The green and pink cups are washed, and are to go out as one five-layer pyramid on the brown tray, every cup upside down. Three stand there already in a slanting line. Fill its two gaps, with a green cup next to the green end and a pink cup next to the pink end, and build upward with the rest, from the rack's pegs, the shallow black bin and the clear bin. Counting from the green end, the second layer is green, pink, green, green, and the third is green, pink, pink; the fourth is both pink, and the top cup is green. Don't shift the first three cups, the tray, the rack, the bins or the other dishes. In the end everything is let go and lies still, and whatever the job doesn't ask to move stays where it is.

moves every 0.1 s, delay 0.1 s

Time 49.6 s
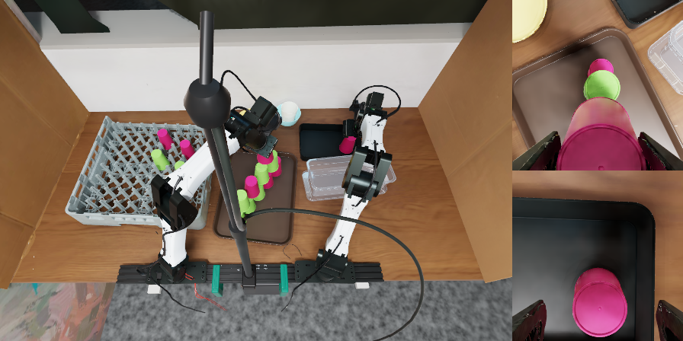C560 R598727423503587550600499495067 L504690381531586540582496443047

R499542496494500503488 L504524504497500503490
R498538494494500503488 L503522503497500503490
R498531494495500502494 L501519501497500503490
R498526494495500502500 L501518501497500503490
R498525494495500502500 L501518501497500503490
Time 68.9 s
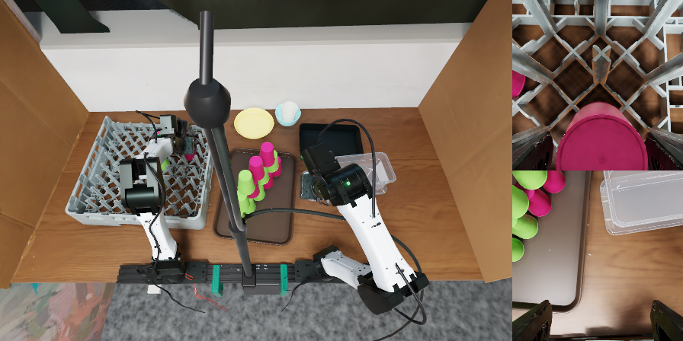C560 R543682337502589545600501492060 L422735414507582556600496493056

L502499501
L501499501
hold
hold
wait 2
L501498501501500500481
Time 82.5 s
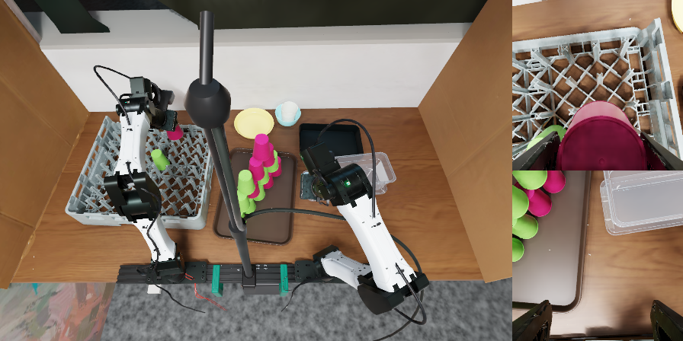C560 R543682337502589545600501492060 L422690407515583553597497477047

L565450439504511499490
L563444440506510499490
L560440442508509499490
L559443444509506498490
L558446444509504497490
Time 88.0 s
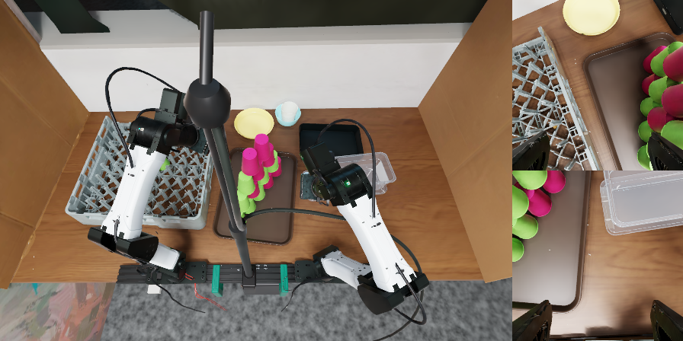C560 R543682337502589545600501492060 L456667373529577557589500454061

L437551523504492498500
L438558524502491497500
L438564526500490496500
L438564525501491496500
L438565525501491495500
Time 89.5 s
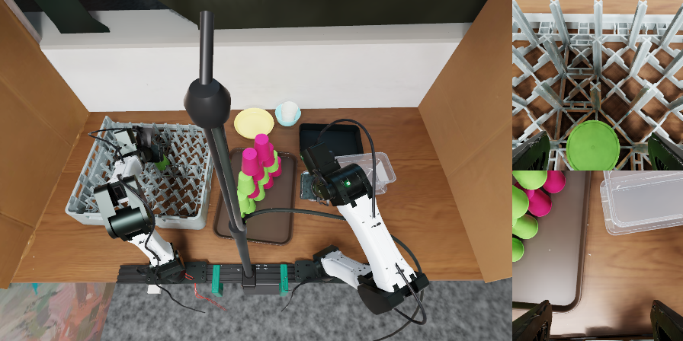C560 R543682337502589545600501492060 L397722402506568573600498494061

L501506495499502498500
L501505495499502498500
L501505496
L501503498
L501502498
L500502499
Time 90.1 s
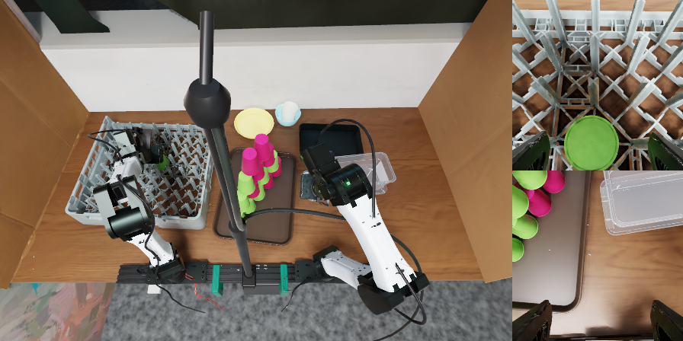C560 R543682337502589545600501492060 L397723402508568573600497492061

hold
hold
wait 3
L499506500
L498511501
L497518502
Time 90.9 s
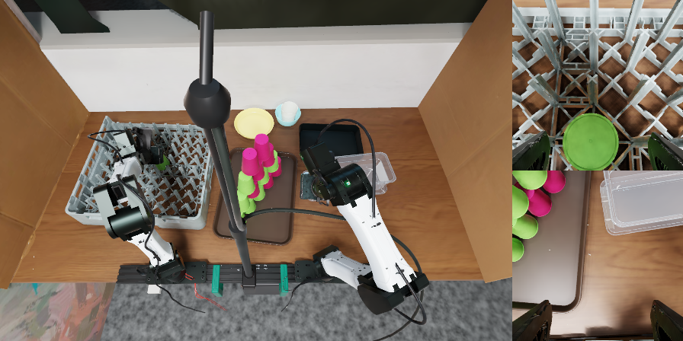C560 R543682337502589545600501492060 L397724401508568573600496492061

L497521504
L497521504
L498520504
L499513503501500500495
L500508503501501500495
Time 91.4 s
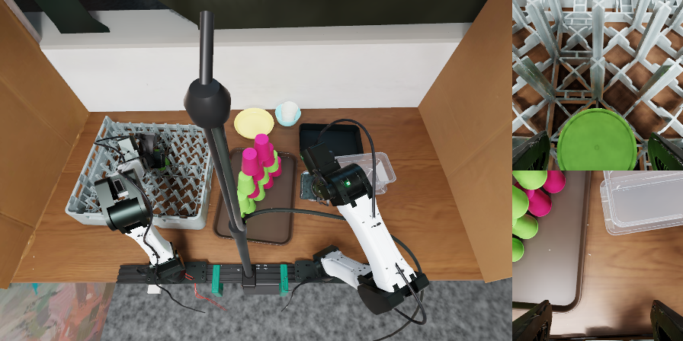C560 R543682337502589545600501492060 L396733402508569572600496492059

L500502502
L500499502
L500498502
L500498502
L500498502
L500498502
L500498502
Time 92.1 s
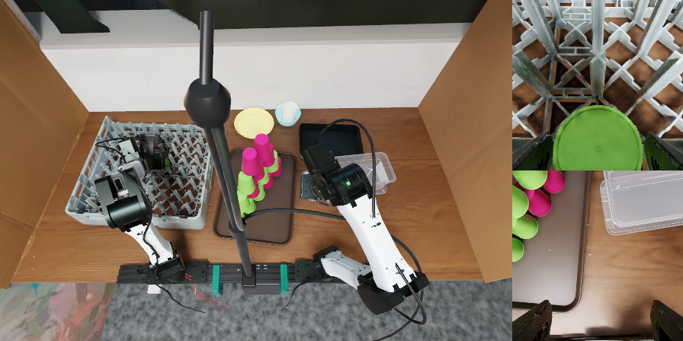C560 R543682337502589545600501492060 L396735402509568572600496492056

hold
hold
hold
L500499501501500501482
L500497502501500501482
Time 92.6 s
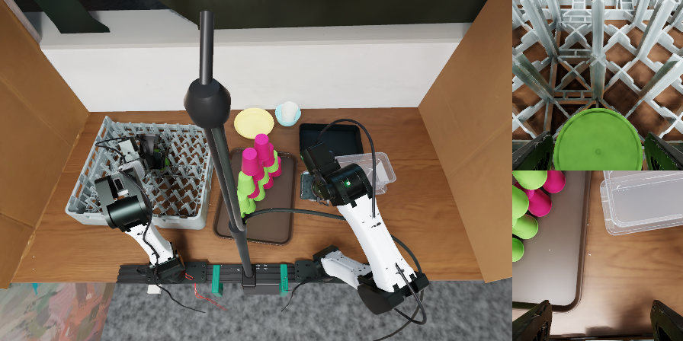C560 R543682337502589545600501492060 L395734403509568573600496491052

L498478505504500502491
L497459509507500503492
L497441508507499503492
L497425508508499503490
L501405505509499504490
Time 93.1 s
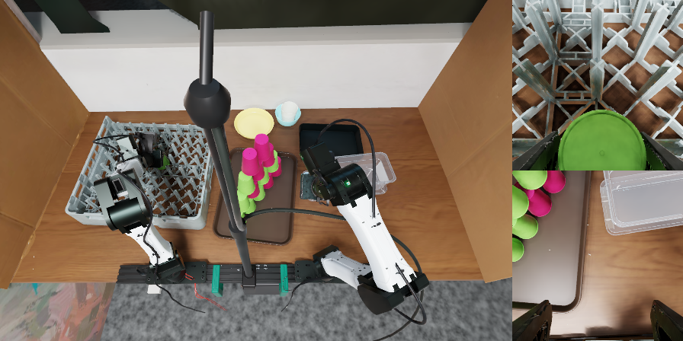C560 R543682337502589545600501492060 L396729403509569572600496491047

L507396501508500504490
L524394493509502503490
L539396487510504503490
L556407479509506502490
L563415474508507502490
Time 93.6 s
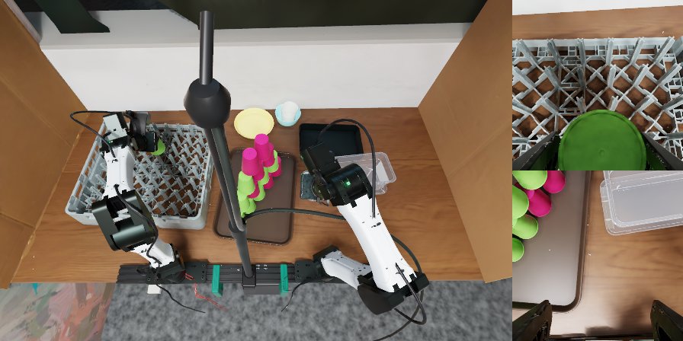C560 R543682337502589545600501492060 L404697398512567573599496487047

L566421471507508501490
L565423469507509501490
L564424469507509500490
L562426468507509500490
L561432472505508499490
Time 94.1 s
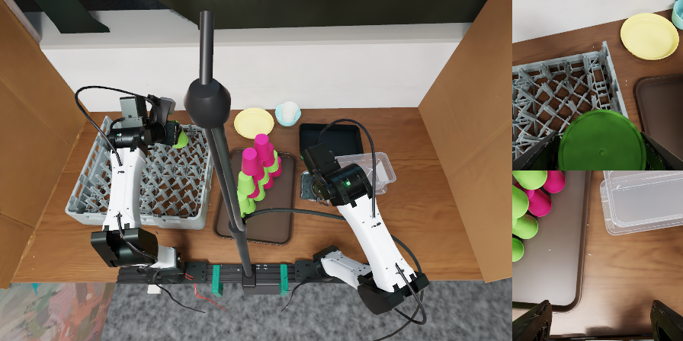C560 R543682337502589545600501492060 L434671387526566570595497468047

L560439475503507499490
L562444476503506499490
L563450476502504499490
L564461473503502498490
L564471472505501497490
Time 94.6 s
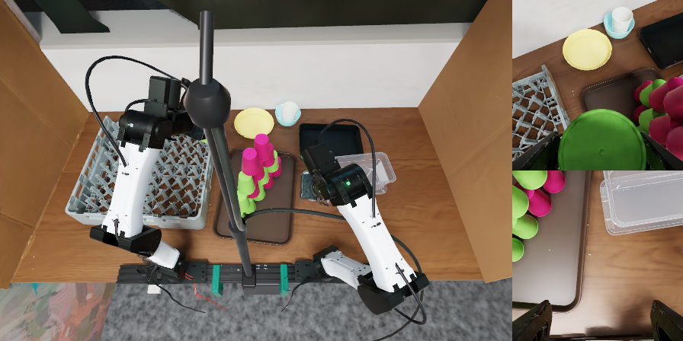C560 R543682337502589545600501492060 L465649375540566563586497449047

L555493474501499499490
L546509479499498501490
L530511486499497502490
L521507489500498501490
L509501495501497500490
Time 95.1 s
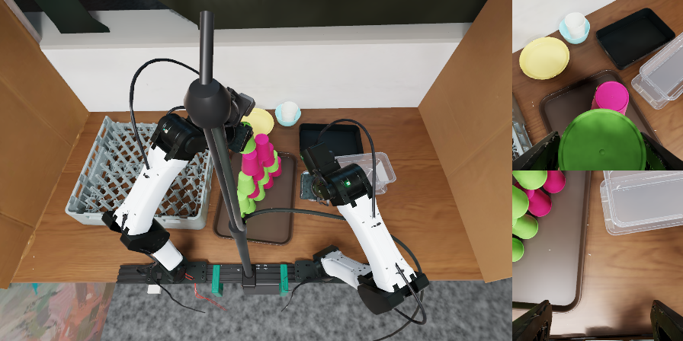C560 R543682337502589545600501492060 L489649364547567558580497440047

L501498498501496500490
L498498500501496500490
L498497500501497500490
L498496499501497500490
L497496499502497499490
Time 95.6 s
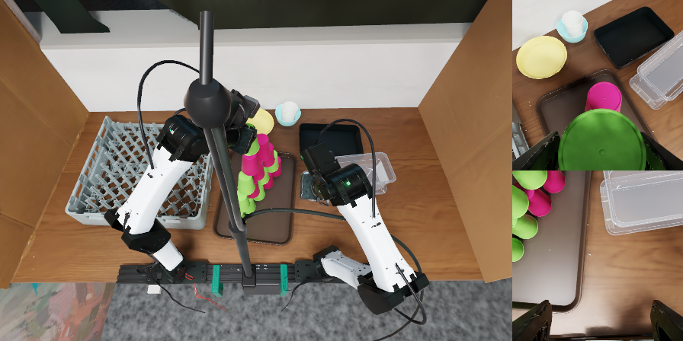C560 R543682337502589545600501492060 L491650364546567558580497441047

L497495499
L497496498
L497496497
L497496498
L498496498
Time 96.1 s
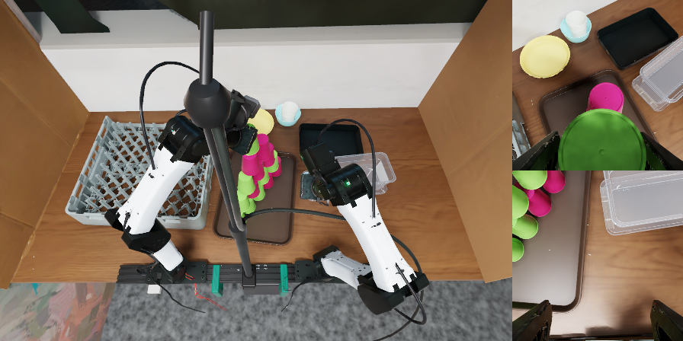C560 R543682337502589545600501492060 L491650364544567560582497443047

L498497498
hold
hold
hold
hold
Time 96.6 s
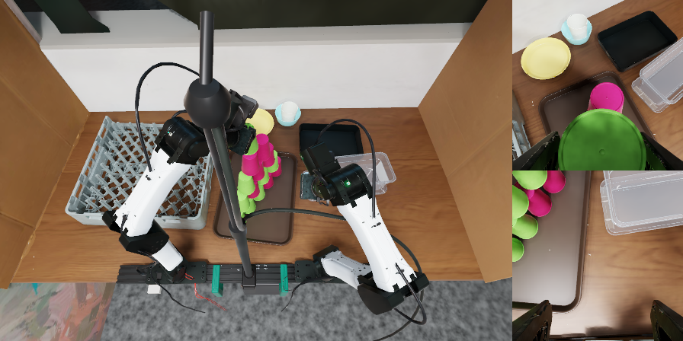C560 R543682337502589545600501492060 L490649363545566561582497443047

L504503503
L508506506499500501490
L512510509
L515513512
L515514512
L513515510497500502490
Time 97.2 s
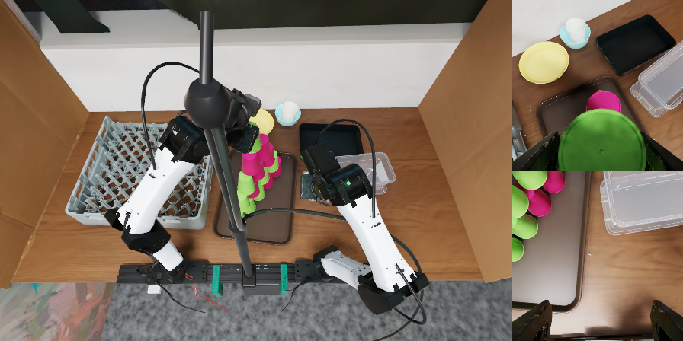C560 R543682337502589545600501492060 L493650365546564561582497443047

L510513507497500503490
L508510506498500502490
L506506505
L504503503
L504503503
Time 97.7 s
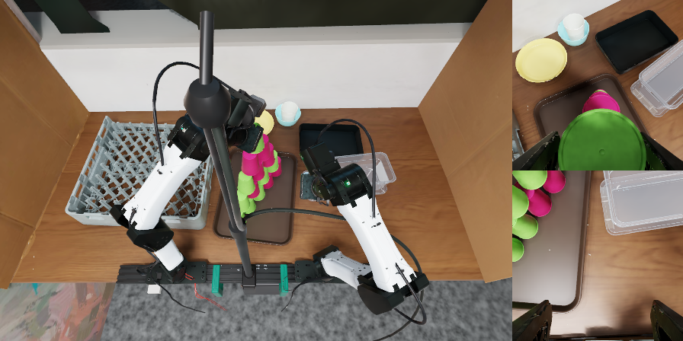C560 R543682337502589545600501492060 L495653367544566560582497443047

L504503503
L504503503
L503501502
L501499501
L500498501
hold
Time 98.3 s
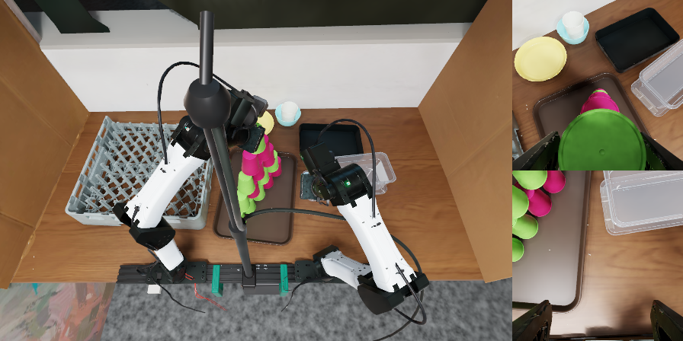C560 R543682337502589545600501492060 L496654367544567560582497443047

hold
hold
hold
hold
L500497500501500500515
L500494500501500499515
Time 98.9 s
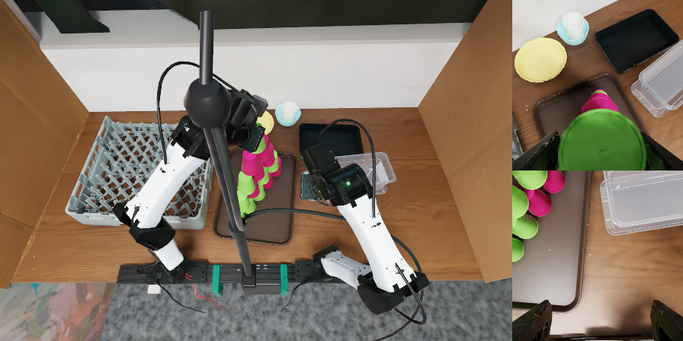C560 R543682337502589545600501492060 L496654368544567560582497443049

L492482492503500497510
L484471483505499495500
L457447454509499490500
L431421427513499484500
L446452437507499492500
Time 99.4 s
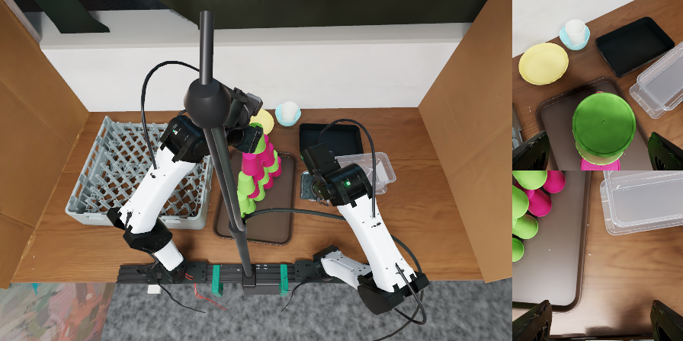C560 R543682337502589545600501492060 L490645361547563563582496443061

L475498462498499502500
L503538490489500512500
L516551504486500515500
L511534503491500510500
L501516498496500505500
